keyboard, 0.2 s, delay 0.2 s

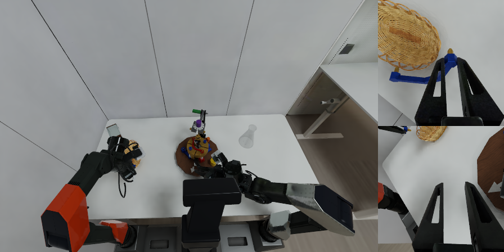R 25 659 280, -81 36 46, 59 49 64, 22. L -275 696 315, 7 93 37, 58 26 -77, 13. Camera 831, -2 79 62, 100 2 0

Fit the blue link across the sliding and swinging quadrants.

R> x1 L> d29 r6 q3 l4 x13
